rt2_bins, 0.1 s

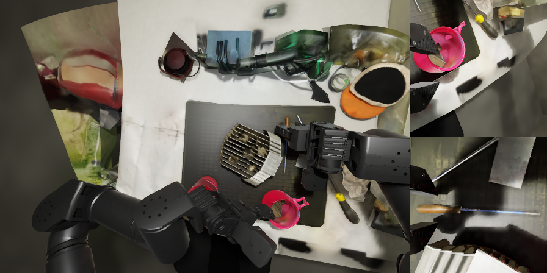R 497 -127 37, 22 3 -97, -14 99 0, 43. L 208 -66 160, -26 -63 -73, -92 38 1, 44. Camera 453 75 713, -5 11 -99, 15 -98 -12

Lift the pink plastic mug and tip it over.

0 126 129 143 133 128 129 152 128 128 128 128 128 128 151
